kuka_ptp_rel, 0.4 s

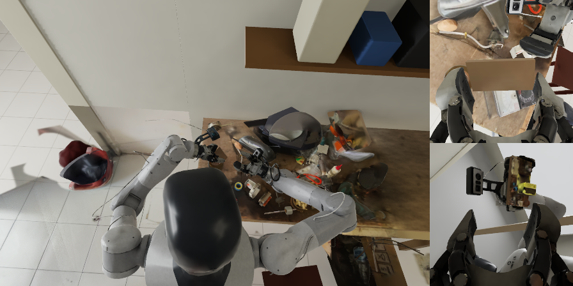R joints 10 -25 -53 -98 124 -27 60, 428 -157 251, 38 89 25, -40 40 -83, 66. L joints 47 -75 -52 -97 22 -8 -70, 447 -72 243, 17 -80 -58, -86 -41 31, 81. Camera -96 -34 1243, 52 -1 -85, 0 -100 1

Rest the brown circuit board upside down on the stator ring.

R: PTP_REL {A1 9.12, A2 4.89, A3 -3.39, A4 0.96, A5 -11.76, A6 3.85, A7 -3.29}
R: GRIP(66.3)
L: PTP_REL {A1 -10.26, A2 -2.38, A3 10.19, A4 12.70, A5 2.93, A6 -2.05, A7 -3.38}
L: GRIP(40.1)
